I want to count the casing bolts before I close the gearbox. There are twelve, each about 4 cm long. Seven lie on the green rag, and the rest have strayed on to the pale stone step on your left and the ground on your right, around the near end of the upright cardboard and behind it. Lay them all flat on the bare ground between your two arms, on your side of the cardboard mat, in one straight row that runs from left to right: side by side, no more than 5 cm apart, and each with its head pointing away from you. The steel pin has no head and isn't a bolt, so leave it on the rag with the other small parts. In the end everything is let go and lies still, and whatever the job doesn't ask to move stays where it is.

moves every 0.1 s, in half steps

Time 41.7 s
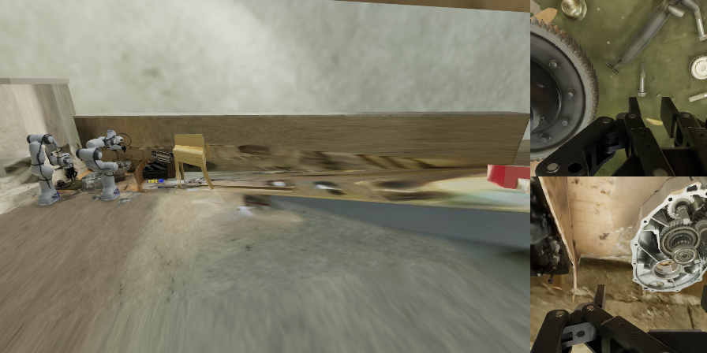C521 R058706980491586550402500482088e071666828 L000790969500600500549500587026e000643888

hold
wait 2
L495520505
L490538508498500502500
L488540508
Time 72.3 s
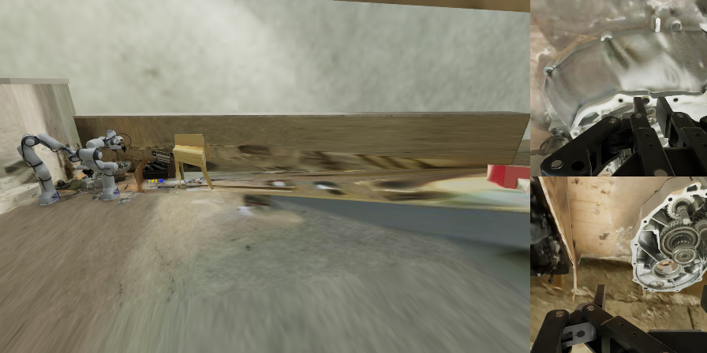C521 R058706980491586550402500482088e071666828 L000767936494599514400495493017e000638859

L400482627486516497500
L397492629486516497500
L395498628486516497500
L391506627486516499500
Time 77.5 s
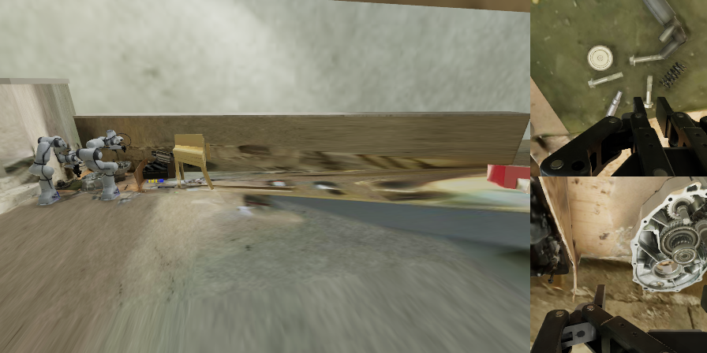C521 R058706980491586550402500482088e071666828 L000793999501600499404501528017e000655911

L491548502
L492546508
L492544510
L493540515
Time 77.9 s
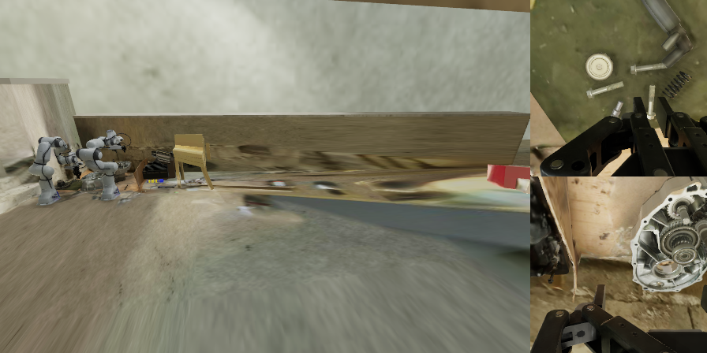C521 R058706980491586550402500482088e071666828 L000797998501600499404501528017e000656912

L495534515
L495530515
L494526517
L494524517
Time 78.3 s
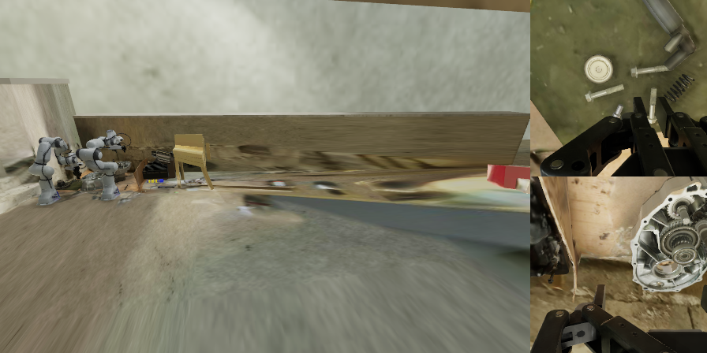C521 R058706980491586550402500482088e071666828 L000799998501600498404501528017e000657913

L494524517
L494524517
L494524517
L494524517
L494524517
L495522515
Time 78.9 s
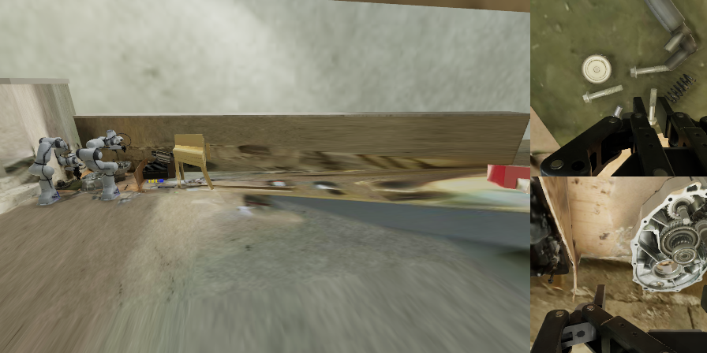C521 R058706980491586550402500482088e071666828 L000800999501600499404501528017e000658914

L495518513
L497510512
L498506508
L501502504
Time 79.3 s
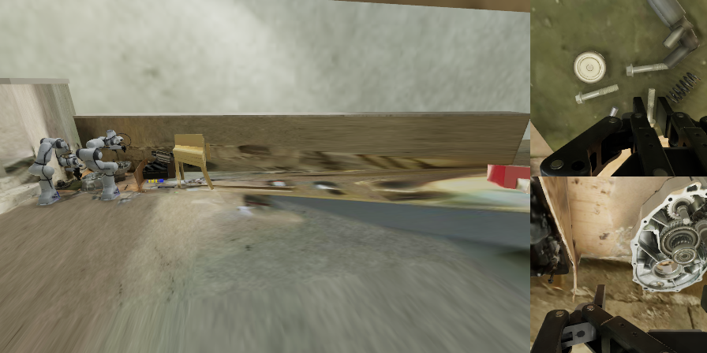C521 R058706980491586550402500482088e071666828 L000803999500600499404500528017e000660916

hold
L502502502
L502504502
L502506502
L502508502
L502510502
L502510502
L502510502
L502510502
L502508502
L502508502
L502508502
L502508502
L502508502
L502508502500502502482
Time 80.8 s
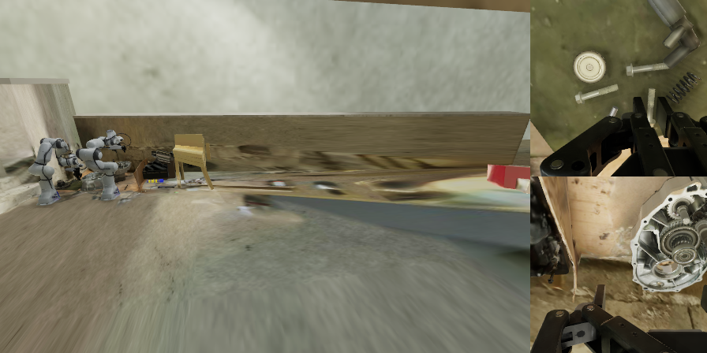C521 R058706980491586550402500482088e071666828 L000803999501600500404501528016e000660916

L502506502500502502482
L502508500500502502484
L506508499500502500495
L506508499500502500495
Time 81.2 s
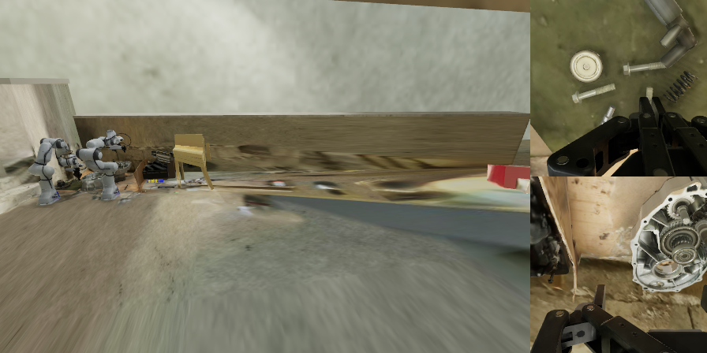C521 R058706980491586550402500482088e071666828 L000803999500600500404500528005e000660916

L506510499500500500495
L506490499
L506472499
L511440496
L516410493500498502495
L546380476497490503495
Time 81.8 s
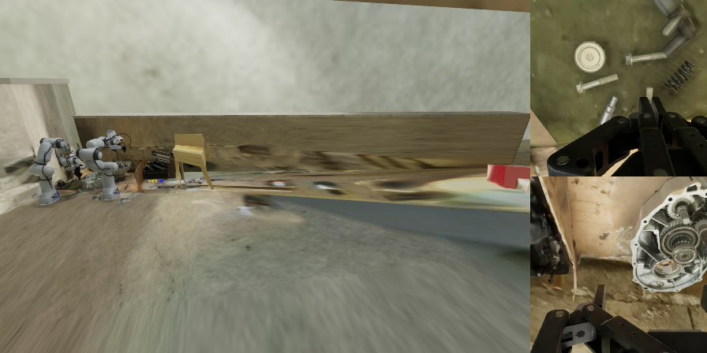C521 R058706980491586550402500482088e071666828 L000800999501600501404500529005e000658914

L573358457496482507495
L598352436498476510495
L613358417498474510495
L617374399498474508495
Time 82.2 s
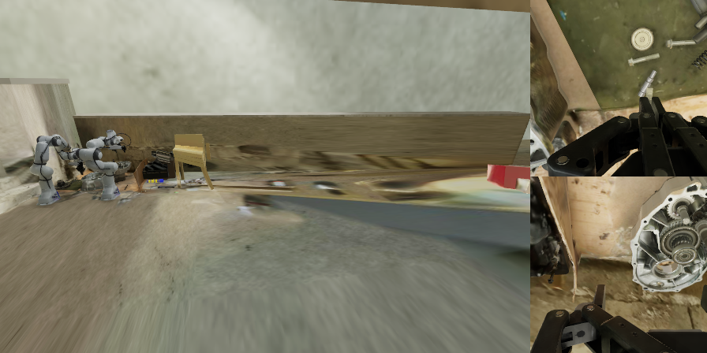C521 R058706980491586550402500482088e071666828 L000782999497600500402497520005e000650902

L613388390498474508495
L609408381498474508495
L608424377501476506495
L611444371501478506495
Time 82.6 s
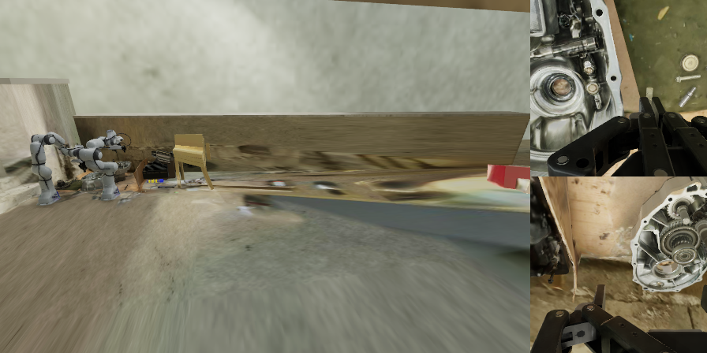C521 R058706980491586550402500482088e071666828 L000770987495600499401495509005e000643887

L609456369501478504495
L605466364501480504495
L599472362501482504495
L593476361503484505495
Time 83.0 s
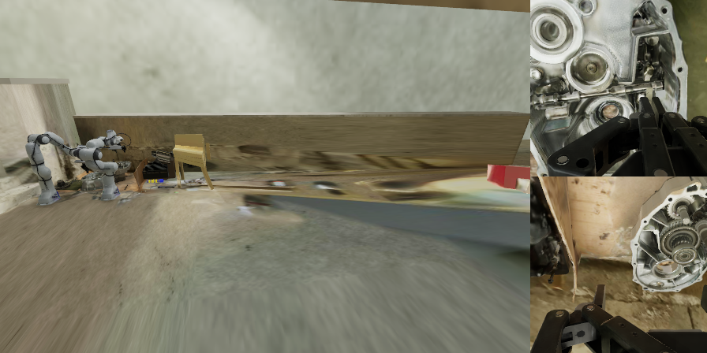C521 R058706980491586550402500482088e071666828 L000768971496600498400496501005e000640877

L589478360503484505495
L583480357503486505495
L580480356503486503495
L576484355504486501495
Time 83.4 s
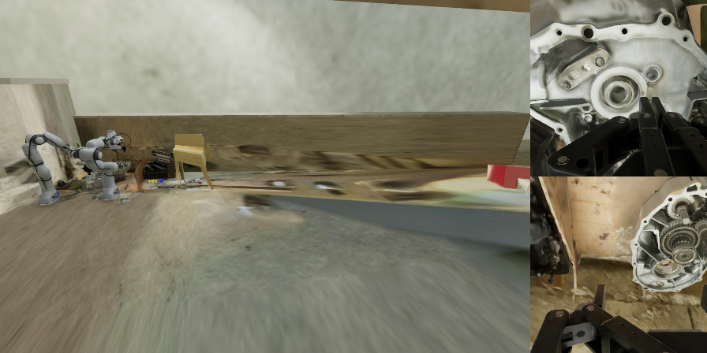C521 R058706980491586550402500482088e071666828 L000768952495600498400495497005e000639869

L574488353504486499495
L574500353503486497495
L574512355503486495495
L568538364503486495495
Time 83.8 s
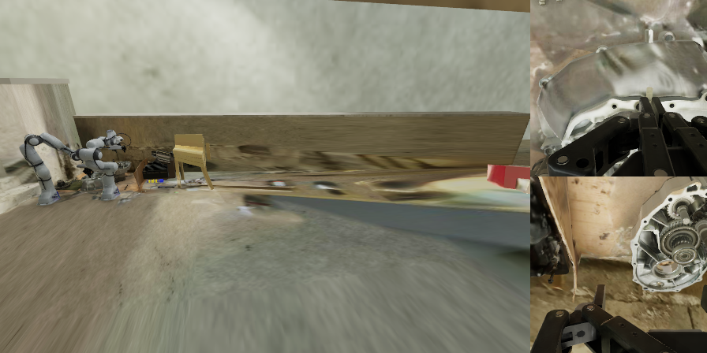C521 R058706980491586550402500482088e071666828 L000770932496600498400496493005e000638863

L562558372503486495495
L551582382503486495495
L547600392503484497495
L540606402500484498495
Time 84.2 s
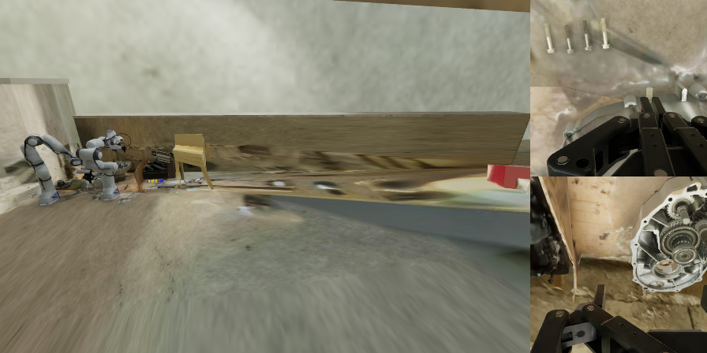C521 R058706980491586550402500482088e071666828 L000782915499600500401499489005e000639864

L539606408500484498495
L531596425500486500495
L522586437500488500495
L509572461502490502495
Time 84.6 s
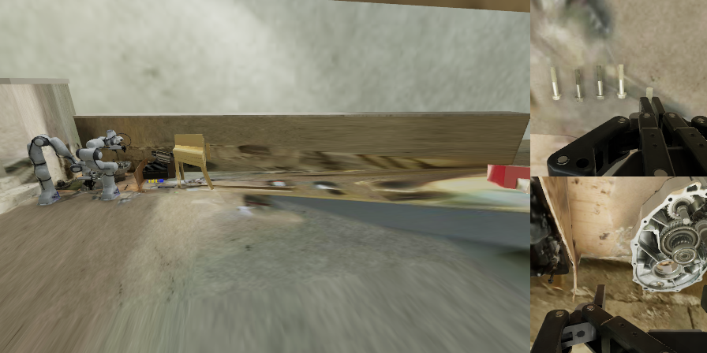C521 R058706980491586550402500482088e071666828 L000796903501600498401501484005e000641872

L500562480503494503495
L497546493503494503495
L496534501
L497524505
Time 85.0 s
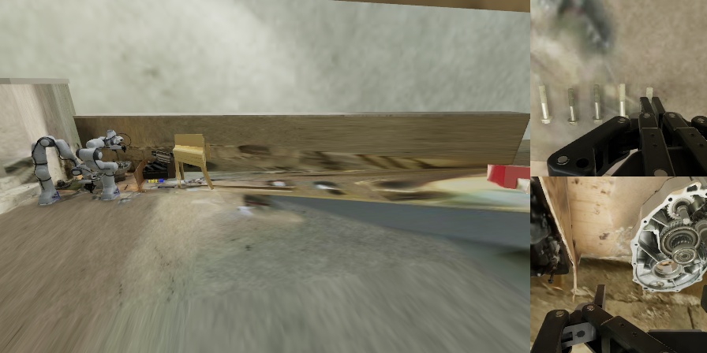C521 R058706980491586550402500482088e071666828 L000804901501600498401500483005e000645878

L495516505
L495508503
L496504501
L495500503
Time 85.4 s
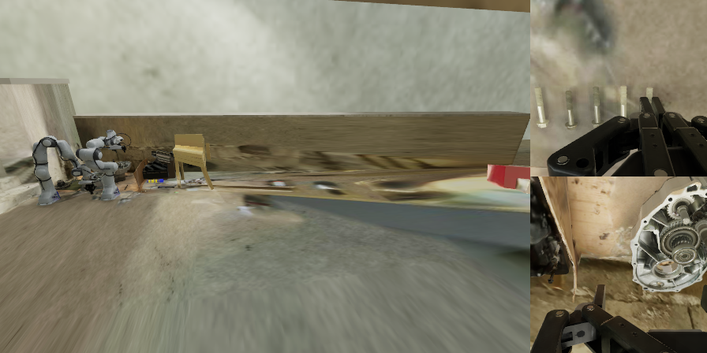C521 R058706980491586550402500482088e071666828 L000807901500600498402500483005e000646880

L495498503
L493496503
L493496503
L493496503
L493496503
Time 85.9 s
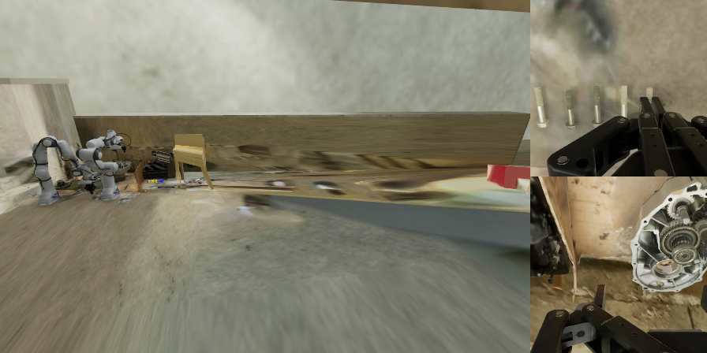C521 R058706980491586550402500482088e071666828 L000807901500600498402500483005e000646880

L494496501
L494496499
L496494499
L496494499
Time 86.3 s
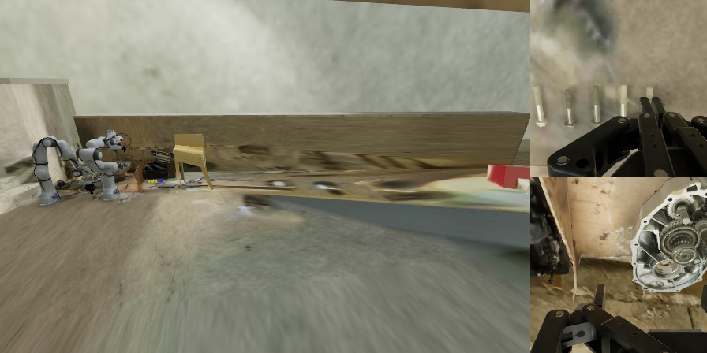C521 R058706980491586550402500482088e071666828 L000807901500600499402500482005e000646880

L496494501
L496494501
L496494501
L496494501
L496494501
L496494501
L496496499
L496496499
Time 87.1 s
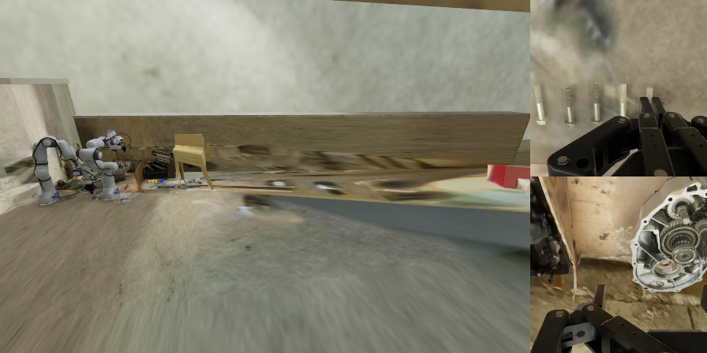C521 R058706980491586550402500482088e071666828 L000806901500600500402500481005e000646879

L496498499
hold
hold
hold
hold
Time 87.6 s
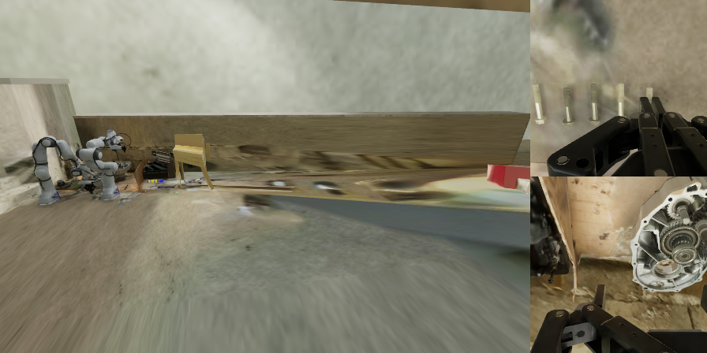C521 R058706980491586550402500482088e071666828 L000806901500600500402500481005e000646879

L500502500500500500514
L500502500500500500512
L500502500500500500512
hold
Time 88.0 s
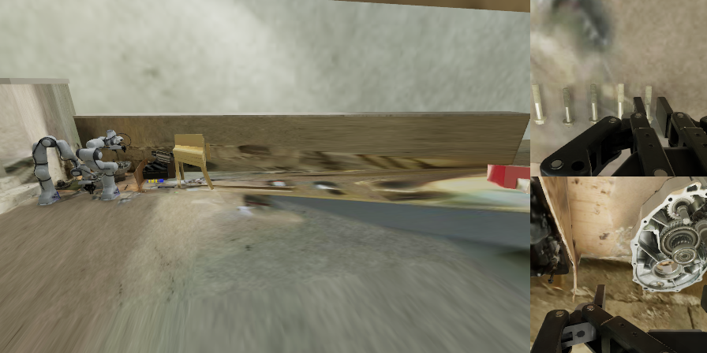C521 R058706980491586550402500482088e071666828 L000806901500600500402500482017e000645879

L500486500
L500470500
L498438508500504500500
L497410514498506500500
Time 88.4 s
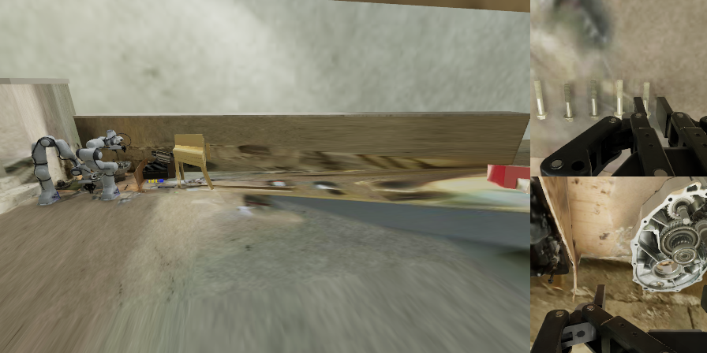C521 R058706980491586550402500482088e071666828 L000803902499600500402499482017e000644876

L482384543498520500500
L470368571498532498500
L455362590498542498500
L447364599497548497500
